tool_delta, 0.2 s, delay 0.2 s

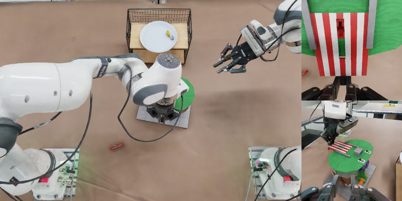R 254 785 407, -82 50 -28, -33 -1 94, 23. L 24 876 209, -5 96 -27, 98 0 -18, 12. Camera 1065, -3 95 32, 100 3 0

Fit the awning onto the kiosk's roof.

R500500500500500500501 L523498496502504501488
